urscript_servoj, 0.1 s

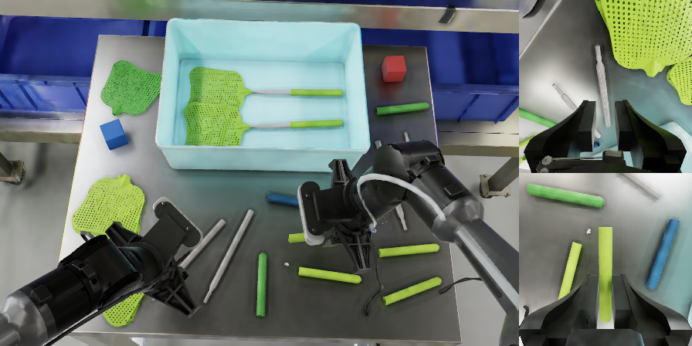R joints 24 95 -69 17 64 -83, 274 -110 63, -4 28 -96, 99 16 1, 12. L joints -43 77 -44 7 42 -4, 221 116 49, 29 -18 -94, 68 73 6, 20. Camera 16 9 842, 41 -2 -91, 2 -100 3
servoj([0.4213, 1.6666, -1.1985, 0.3021, 1.1094, -1.4408]) # right
rq_move(219) # right
servoj([-0.7530, 1.3471, -0.7702, 0.1191, 0.7296, -0.0690]) # left
rq_move(196) # left

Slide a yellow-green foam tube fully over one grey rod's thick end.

rq_move(237) # right
servoj([-0.7205, 1.4612, -0.9183, 0.0439, 0.9338, -0.0610]) # left
rq_move(175) # left
